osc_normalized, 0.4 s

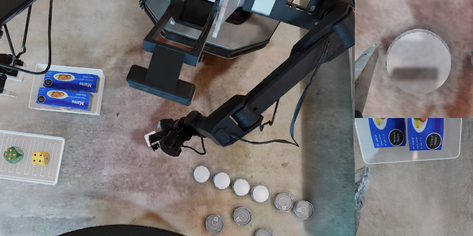R 327 -523 204, -5 29 -95, 99 17 0, 93. L 344 -16 28, 27 -31 -91, -76 -65 0, 90. Camera 434 66 1144, -16 -5 -99, -32 95 0

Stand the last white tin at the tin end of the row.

[0.000, 0.000, 0.000, 0.000, 0.000, 0.000, -0.84, -0.002, 0.000, -0.006, -0.008, -0.018, -0.002, 0.57]
